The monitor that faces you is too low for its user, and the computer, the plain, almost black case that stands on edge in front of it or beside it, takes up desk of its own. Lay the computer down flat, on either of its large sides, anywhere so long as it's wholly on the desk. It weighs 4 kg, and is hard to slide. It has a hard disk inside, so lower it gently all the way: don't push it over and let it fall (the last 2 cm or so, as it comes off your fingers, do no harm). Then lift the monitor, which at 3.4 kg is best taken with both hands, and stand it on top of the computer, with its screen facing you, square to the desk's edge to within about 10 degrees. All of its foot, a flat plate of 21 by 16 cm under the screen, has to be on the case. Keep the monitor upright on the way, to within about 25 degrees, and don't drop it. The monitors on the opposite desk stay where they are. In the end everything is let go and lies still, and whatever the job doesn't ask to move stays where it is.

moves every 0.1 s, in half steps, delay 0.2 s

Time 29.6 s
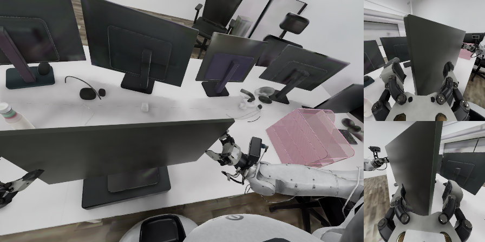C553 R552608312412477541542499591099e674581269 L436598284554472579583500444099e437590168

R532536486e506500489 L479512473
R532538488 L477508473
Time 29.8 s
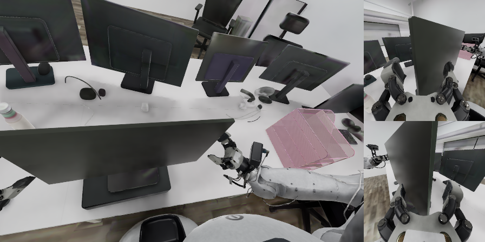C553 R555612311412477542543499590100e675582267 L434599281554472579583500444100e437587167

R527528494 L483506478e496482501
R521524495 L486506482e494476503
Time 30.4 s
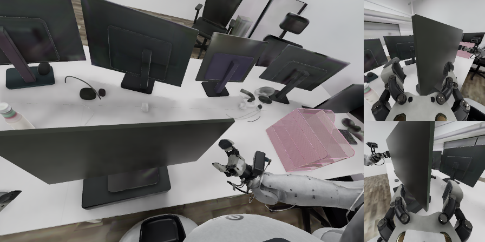C553 R562619308412477542543499590100e677583263 L430602275554472580583500444100e437584166

R510514497e497494506 L493502491
R508512497 L493502491
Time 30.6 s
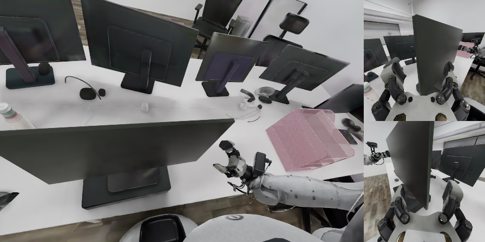C553 R563620307412477542543499590100e677583263 L429602274554472580583500444100e437584166

R508510497 L493502493
R506506499 L495500495
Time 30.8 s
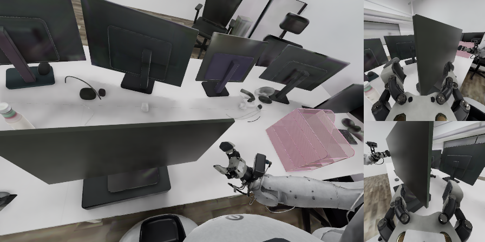C553 R564621307412477542543500590100e677583263 L429602273554472580583500444100e437585166

R504504503
hold
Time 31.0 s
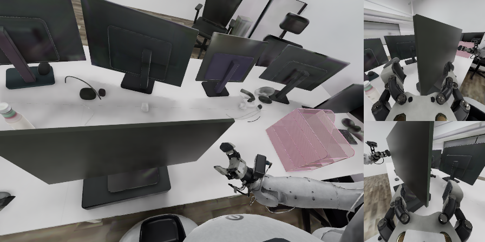C553 R565622306412477542543499590100e677583263 L428603272554472580583500444100e437585166

hold
hold
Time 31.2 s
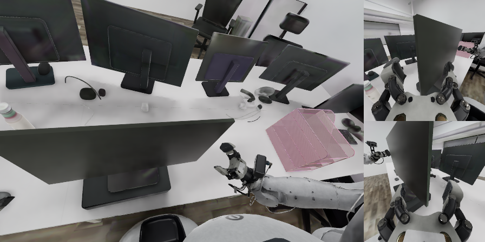C553 R565622306412477542543499590100e677583263 L428603272554472580583500444100e437585166

hold
hold
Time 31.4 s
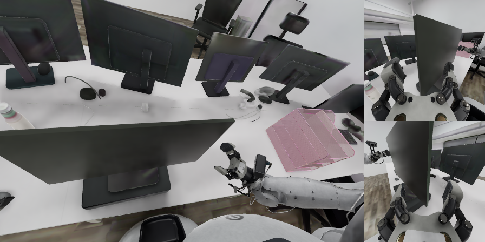C553 R565622306412477542543499590100e677583263 L428603272554472580583500444100e437585166

hold
hold
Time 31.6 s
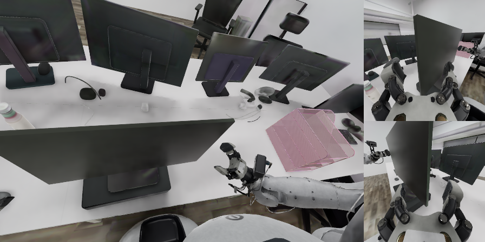C553 R565622306412477542543499590100e677583263 L428603272554472580583500444100e437585166

hold
hold
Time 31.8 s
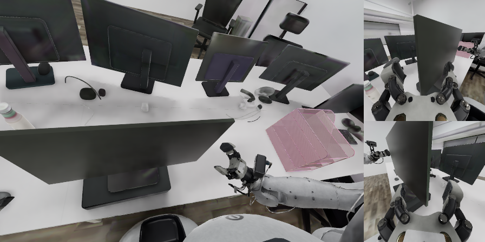C553 R565622307412478542543499590100e677583263 L428603272554472580583500444100e437585166

hold
hold
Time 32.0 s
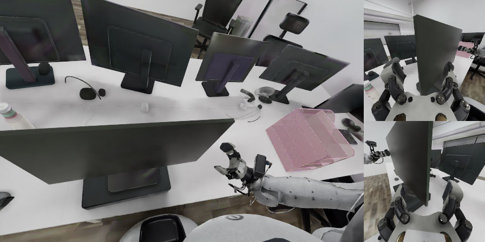C553 R565622307412478542543499590100e677583263 L428603272554472580583500444100e437585166

hold
hold
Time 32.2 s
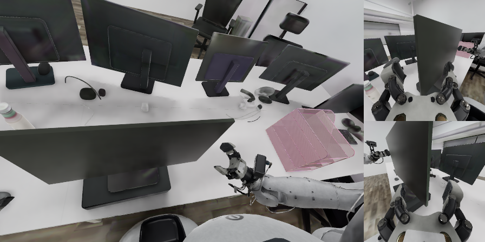C553 R565622307412478542543499590100e677583263 L428603272554472580583500444100e437585166

done
